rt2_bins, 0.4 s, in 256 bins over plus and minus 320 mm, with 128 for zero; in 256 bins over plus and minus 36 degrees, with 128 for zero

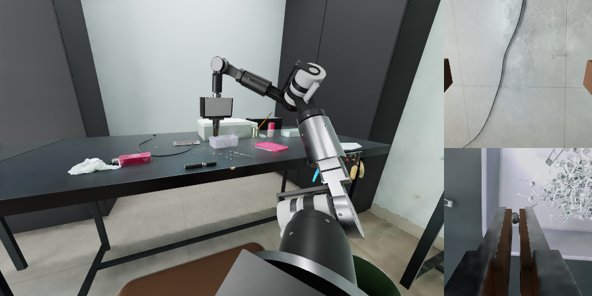R 513 -603 67, 6 -2 -100, -46 -89 -1, 4. L 492 470 -85, 28 4 -96, -64 -74 -21, 74. Base. Head -56 17. Camera 96 -35 208, 53 -79 -29, -83 -56 0

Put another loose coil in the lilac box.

0 128 124 128 128 128 126 254 128 128 128 128 128 128 0 128 128 127 128 128
